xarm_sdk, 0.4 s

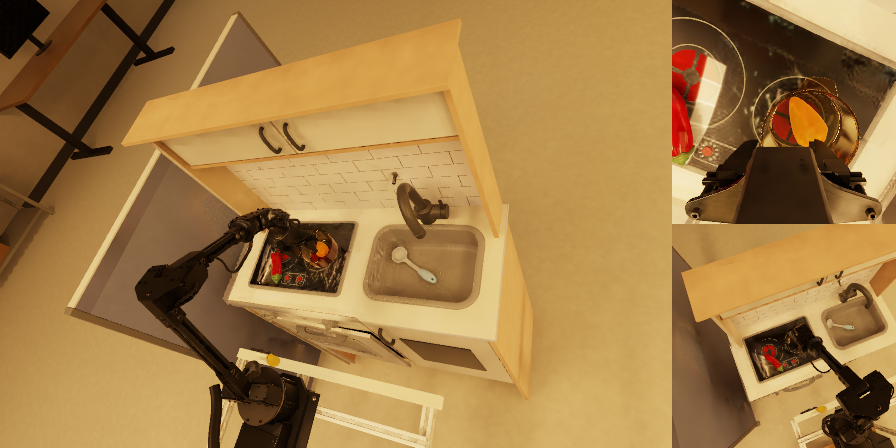R 320 60 59, 4 3 -100, 42 -91 -1, 40. Camera 16 -499 744, 40 54 -74, 29 -84 -46
arm.set_servo_cartesian([319.5, 60.0, 59.5, -179.5, -3.0, 25.0])
arm.set_gripper_position(704)

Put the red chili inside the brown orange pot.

arm.set_servo_cartesian([289.9, 105.9, 68.0, -179.9, -11.8, 25.4])
arm.set_gripper_position(694)
